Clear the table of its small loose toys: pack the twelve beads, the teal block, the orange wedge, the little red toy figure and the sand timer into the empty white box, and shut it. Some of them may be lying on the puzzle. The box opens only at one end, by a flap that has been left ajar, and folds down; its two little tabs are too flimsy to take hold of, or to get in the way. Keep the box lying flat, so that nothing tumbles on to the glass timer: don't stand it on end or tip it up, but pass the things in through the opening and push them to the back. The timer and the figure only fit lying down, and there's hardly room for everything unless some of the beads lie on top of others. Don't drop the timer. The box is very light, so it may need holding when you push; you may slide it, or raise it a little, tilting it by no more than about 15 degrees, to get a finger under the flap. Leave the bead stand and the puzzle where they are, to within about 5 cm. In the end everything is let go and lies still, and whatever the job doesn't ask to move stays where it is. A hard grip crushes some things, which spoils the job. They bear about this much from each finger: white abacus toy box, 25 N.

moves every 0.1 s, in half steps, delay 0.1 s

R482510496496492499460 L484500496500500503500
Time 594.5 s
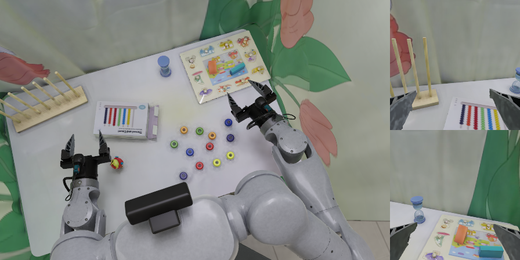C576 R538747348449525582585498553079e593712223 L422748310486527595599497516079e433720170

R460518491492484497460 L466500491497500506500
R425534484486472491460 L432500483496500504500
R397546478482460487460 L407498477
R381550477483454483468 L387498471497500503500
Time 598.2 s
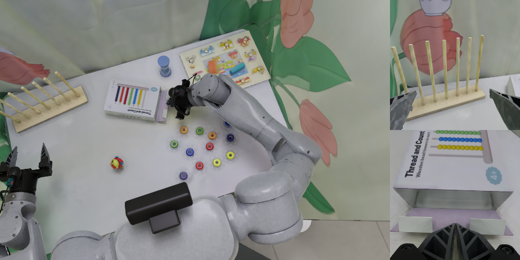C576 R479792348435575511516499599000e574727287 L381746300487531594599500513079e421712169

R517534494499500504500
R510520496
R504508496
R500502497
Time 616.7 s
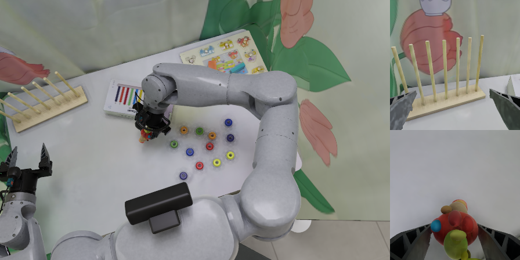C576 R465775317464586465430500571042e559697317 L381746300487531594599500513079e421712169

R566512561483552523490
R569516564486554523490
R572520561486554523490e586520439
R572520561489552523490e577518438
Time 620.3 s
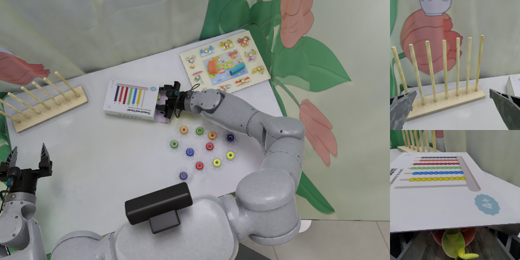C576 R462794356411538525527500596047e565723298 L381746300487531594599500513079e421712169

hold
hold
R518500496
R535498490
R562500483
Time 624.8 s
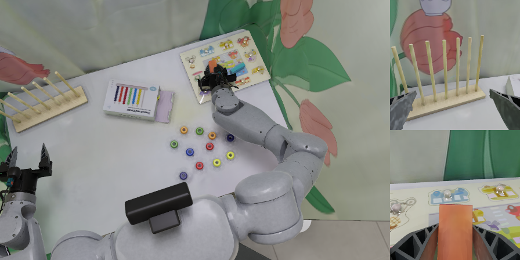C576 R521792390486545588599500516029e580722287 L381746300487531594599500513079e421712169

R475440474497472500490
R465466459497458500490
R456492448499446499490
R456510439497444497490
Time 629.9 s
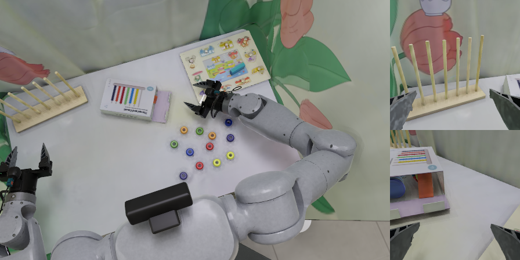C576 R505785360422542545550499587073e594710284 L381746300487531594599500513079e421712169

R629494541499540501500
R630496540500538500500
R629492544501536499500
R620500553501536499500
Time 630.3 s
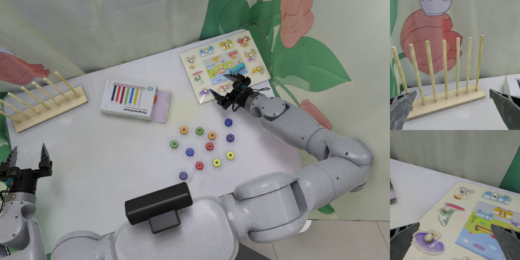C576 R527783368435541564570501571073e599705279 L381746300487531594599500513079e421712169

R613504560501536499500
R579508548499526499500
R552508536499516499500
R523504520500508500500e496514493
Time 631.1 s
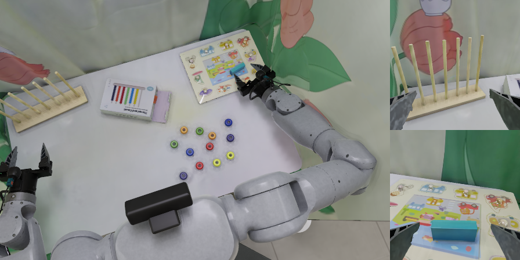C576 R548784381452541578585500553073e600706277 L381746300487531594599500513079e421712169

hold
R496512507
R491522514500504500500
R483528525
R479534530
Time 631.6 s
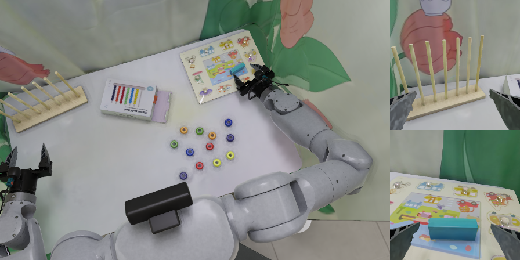C576 R547787382453541578586500552073e598708278 L381746300487531594599500513079e421712169

R480526528
R483520523
R490510516501500501493
R494506508500500500493
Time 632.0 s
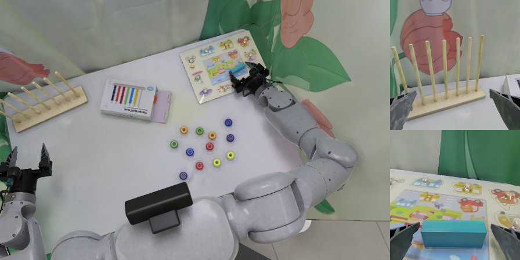C576 R544793387453541578586500551071e592715280 L381746300487531594599500513079e421712169

R497502503500500500460
R499502501500500500460
R500502500500500500460
R500502500500500500460
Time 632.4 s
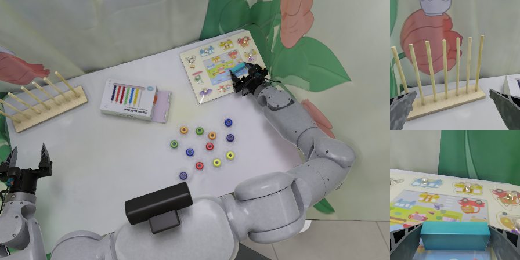C576 R544793388453541579586500551059e591716281 L381746300487531594599500513079e421712169

R500502500500500500460
hold
R500484500 L510512516497504500460
R500464500 L518524530496510499460
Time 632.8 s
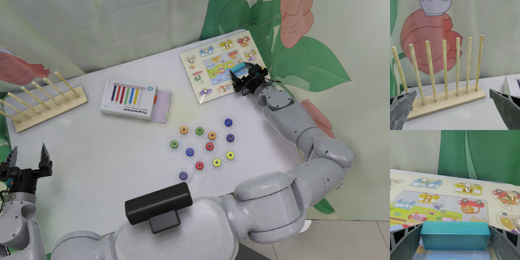C576 R544792387453541578586500551059e593714280 L382747301488532594599500512064e418713171

R489434491501494499490 L537546557490518499460
R476414484501490499490 L549564578486526500460
R439446462501474499490 L556568591487530501468
R410488440503460500490 L556572594486532503487
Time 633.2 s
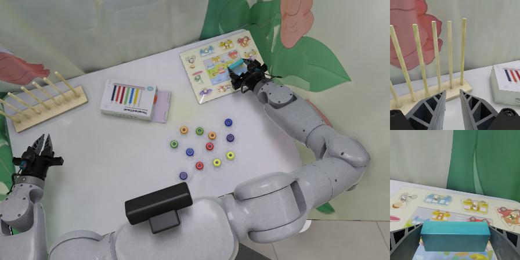C576 R539781385448541575582500557059e597708280 L390757313502538592600500499007e410716180

R396510429499458501490 L559574596484532501500
R391506433500458503490 L556570596486530503500
R390504435501458501490e479530504 L556568596486532506500
R391506436501458501490e473536504 L556568599486532506500
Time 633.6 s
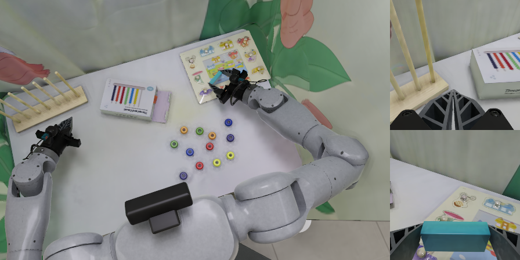C576 R518783370428542555561499579059e596709281 L403773331522549584597500475000e400722202

R390506435500458503490 L549556589490524504500
R390510437500460503490 L544546575494518503500
R397512442500462503490 L539538557496514501500
R401516443500462503490 L535530547497510500500
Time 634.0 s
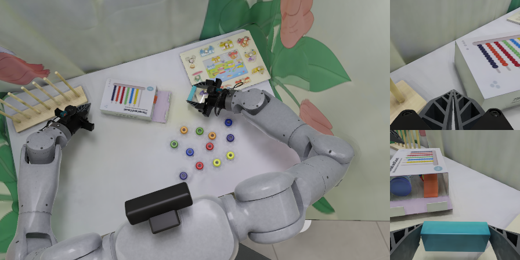C576 R494786353413542527530500595059e589717283 L413786348534556575591500458000e401728225

R425512462500474503490 L532524538497506500500
R446506477500484503490 L530522533499504501500
R475502491501492501490 L518512518
R492498500 L506504506
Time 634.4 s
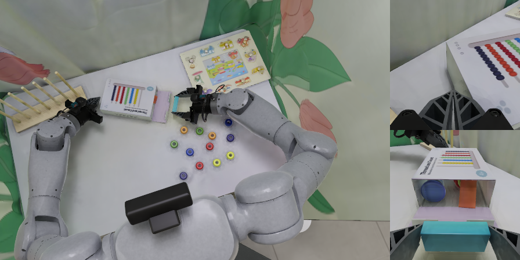C576 R483789347410541515517501599059e582721287 L418790354537557573589500455000e404729233

hold
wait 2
R484502504
R467506507
R446508505
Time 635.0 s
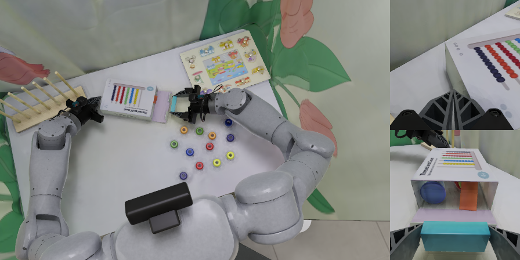C576 R480790348410541515516500599059e579722288 L418791354537557573589500455000e404729233

R435510505
R439508507
R449506508
R458506508
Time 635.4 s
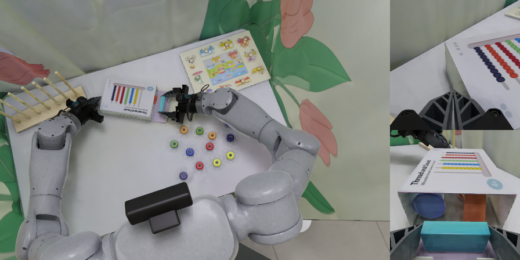C576 R469792349410541515516500599059e572726290 L418791354537557573589500455000e404729233

R458506506
R456504507
R456500507500498503490
R458498506
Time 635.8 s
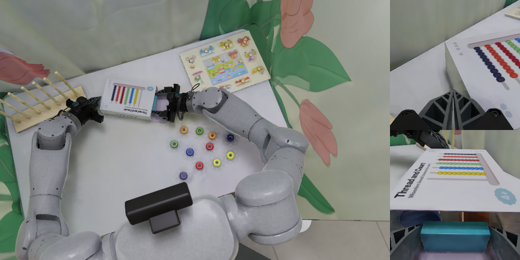C576 R461793351410540514516500599059e565728292 L418791354537557573589500455000e404729233

R462498504501500504490
R479498501501500501490
R494502500500500497490
R501502501500500497514
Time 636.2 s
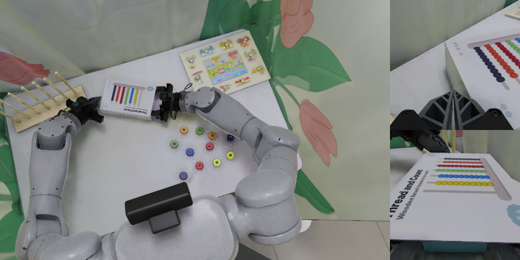C576 R457794351410540514516500599059e561729293 L418791354537557573589500455000e404729233

R503502500501500499508
R503502500500500500505
hold
hold
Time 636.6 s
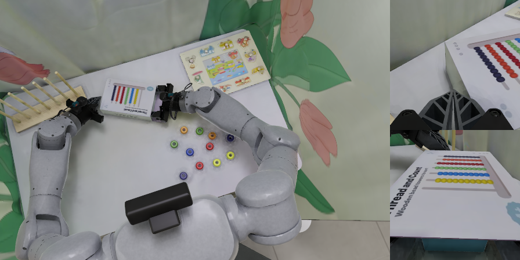C576 R457794351410541514516500599067e562729293 L418791354537557573589500455000e404729233

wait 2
R510500499
R523500497
R530502496
R530502496
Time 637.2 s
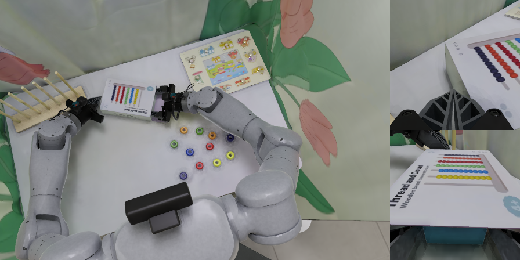C576 R460794350410540514515500599067e563729292 L418791354537557573589500455000e404729233

R517506497501500501474
R504510499500500503474
R480512503500500503486
R460510506
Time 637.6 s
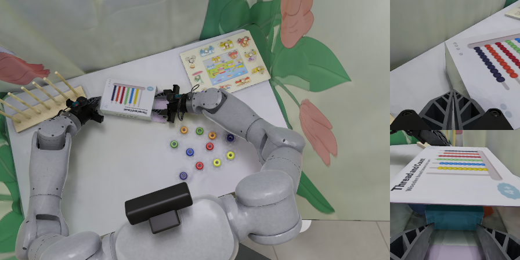C576 R463796350409539514516500599042e564729292 L418791354537557573589500455000e404729233

R452502506
R455500506500500503500
R459500507 L487500493
R462500504 L473500484
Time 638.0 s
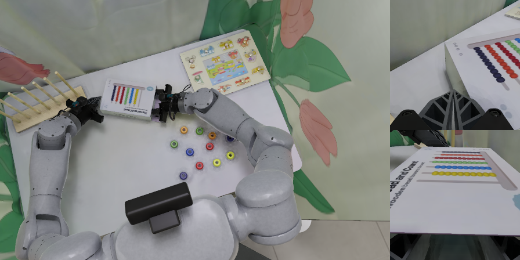C576 R454797352409538515516500599041e556730293 L418790354537557573589500454000e404729233

R475496503 L476502487
R490498501 L489502494
hold
hold
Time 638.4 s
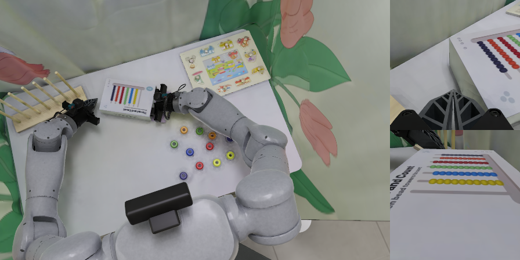C576 R451797352409538515516500599041e554730294 L415791352537557573589501455000e403729231

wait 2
R517498497 L494492486
R534494494 L487482470499498499500
R561494490 L475464443501492499500
R574492489 L468448422504486499500
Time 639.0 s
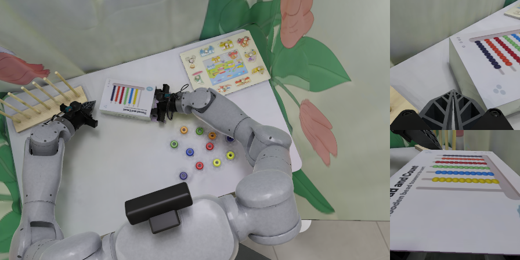C576 R455795351408538514515500599041e558730293 L413788348536557574590499457000e401727226

R586492488 L465438408506482497540
R589486488 L469428407508480497540
R603478479499500496500 L471430408510482499540
R613470472499500493500 L475436412510482499540
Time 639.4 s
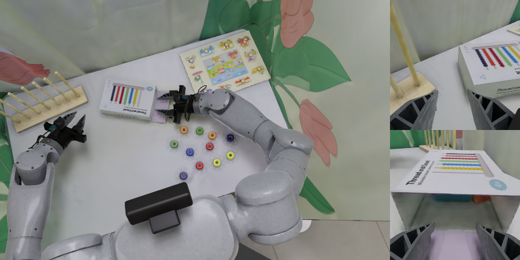C576 R471792348408538514515500599041e572726289 L406773331526551582595499470038e398721204

R618484451500496494500 L480454435506486500534
R616498430501492496500 L490472453503492500518
R612508417499492496500e574454449 L496484479503496500505
R612508417497492497500e565452452 L500498492
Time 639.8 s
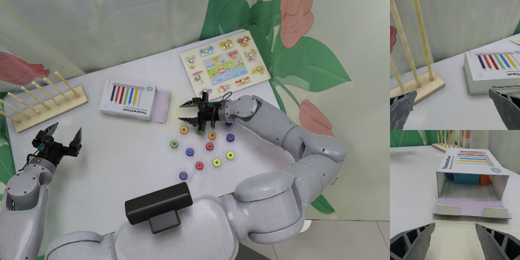C576 R495788336409539510511499599041e591715281 L402765319519547586598500479078e399714189

R611510415497492497500
R611510415499490496500
R608508415499490496500
R608508415497492497500
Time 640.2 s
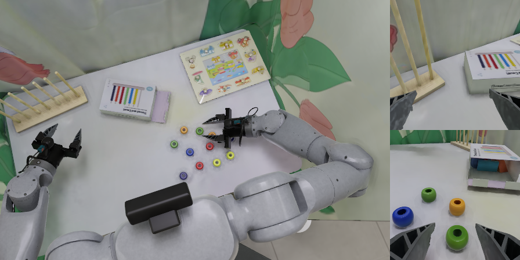C576 R516789320408539504504498600041e601705275 L402765319519547586598500479078e399713188

R603510417497492497500
R601510420496490496500
R577508441496494496500
R555508459499496496500
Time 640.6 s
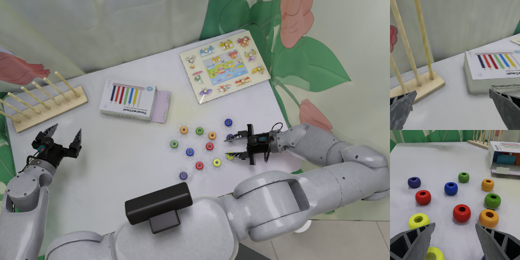C576 R534789305408540498498499600041e606696273 L402764319519547586598500479078e399713188

R527504479
R513504493e503500489
Re501502490
R501502496
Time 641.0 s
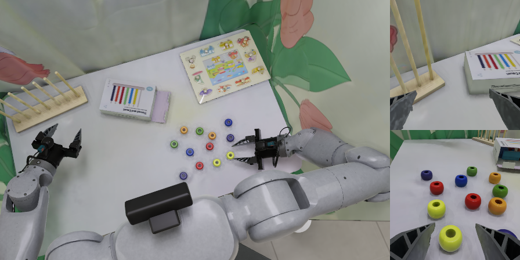C576 R537790303409540498497499600041e607694272 L402764319519547586598500479078e399713188

R501502496
hold
hold
hold
